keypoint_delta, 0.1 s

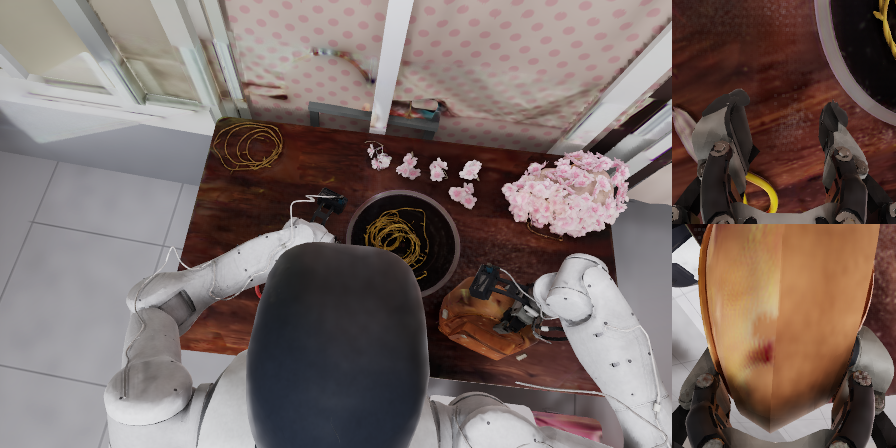R 387 1026 146, -19 98 -4, 53 14 84, 82. L -10 1161 357, 16 93 32, 89 0 -46, 52. Camera 1225, 1 95 33, 100 -1 0

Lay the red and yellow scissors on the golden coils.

R500500500520505532480495468 L468503490499500509484500498
